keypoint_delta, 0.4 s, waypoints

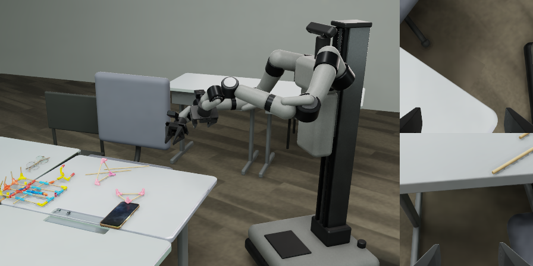R -135 758 1958, -35 50 -79, -91 0 41, 37. L 6 604 1746, -13 82 56, 97 0 23, 52. Base. Camera 832, 0 34 94, 100 0 0

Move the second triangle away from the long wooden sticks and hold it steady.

R500500500496500502504500498 L500500500496500500505500502 B518508498
